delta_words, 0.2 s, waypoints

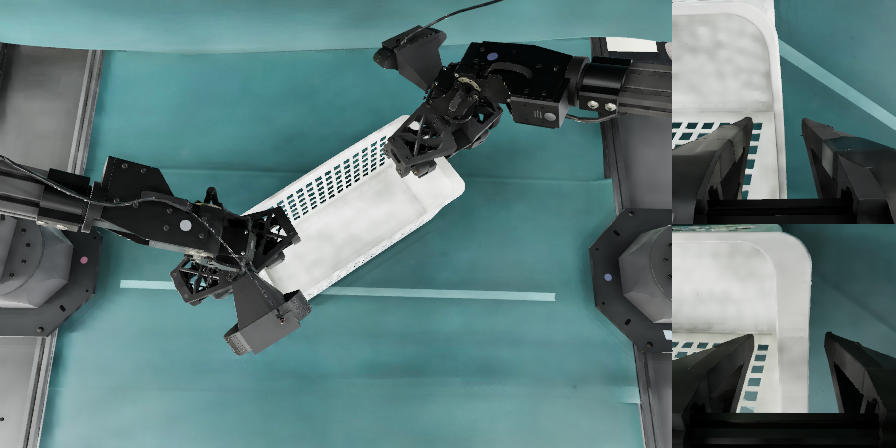R 127 696 303, -9 100 -4, 85 10 52, 45. L -115 704 154, 6 100 5, -85 8 -52, 31. Camera 805, -1 96 29, 100 1 0

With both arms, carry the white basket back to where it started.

R right 2 down 1 near 1 tipaway 0 L left 1 away 1 tipaway 0 open 1
